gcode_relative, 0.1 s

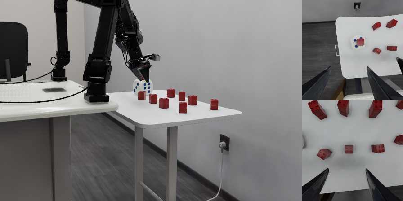R 309 -12 114, 32 -5 -95, -9 -100 2, 82. L 346 260 224, 32 -3 -95, -11 -99 0, 82. Camera -336 -1368 290, 44 88 -18, 89 -45 1

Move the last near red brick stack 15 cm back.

T1 G91 G1 X-0.3 Y0.2 Z-0.2 A0.0 B0.0 C0.0 S83.2
T2 G91 G1 X0.0 Y0.0 Z0.0 A0.0 B0.0 C0.0 S82.9
